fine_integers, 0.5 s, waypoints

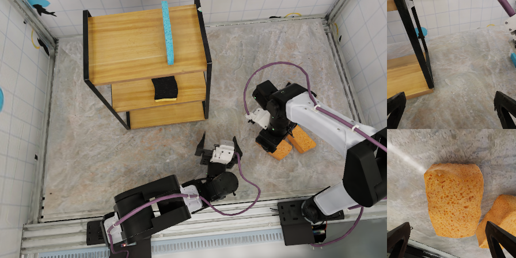R 231 -219 65, -17 -13 -98, 67 -75 -1, 79. L 251 -38 88, 96 -22 -16, -24 -97 -10, 95. Camera 28 58 873, 32 -2 -95, -9 -100 -1
23054,-21862,6476,28608,10951,-3126,7921,25121,-3823,8836,23062,-3744,19783,9506

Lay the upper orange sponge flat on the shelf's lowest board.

22979,-22338,855,28578,11068,-2948,7924,25122,-3822,8839,23063,-3743,19783,9580
